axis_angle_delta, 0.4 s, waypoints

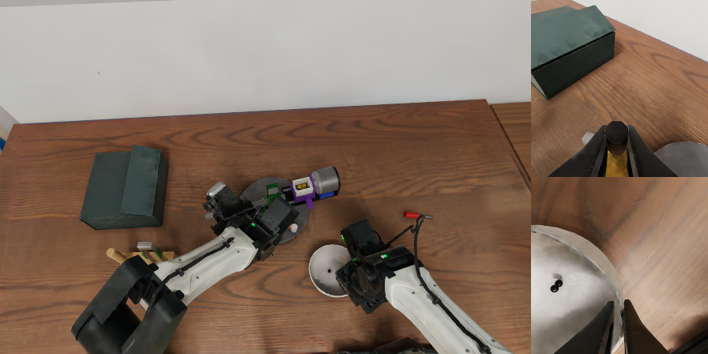R 162 -208 55, 1 2 -100, -85 -52 -2, 8. L 365 95 131, 72 54 -43, 62 -78 7, 15. Camera 55 -3 819, 48 -3 -88, -6 -100 -1

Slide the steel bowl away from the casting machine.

right position: -0.3 -0.1 -0.2; rotation: -0.53 0.85 0.01 1.5; gripper: 0.0
left position: 0.2 -0.1 0.5; rotation: 0.11 -0.98 0.14 1.2; gripper: 0.0
